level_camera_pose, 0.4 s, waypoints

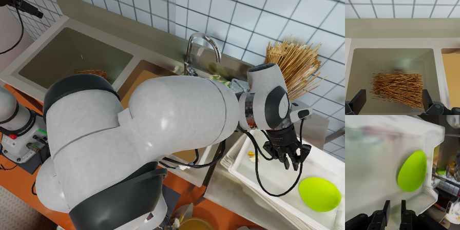R 380 682 159, 44 71 -55, 67 -67 -33, 22. L -533 557 715, 24 88 41, 88 -2 -48, 90. Camera 1208, 0 90 45, 100 0 0
R595671290544571445567433467022 L367639429524588541588498452090

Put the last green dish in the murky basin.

R608674288546569444561430463022
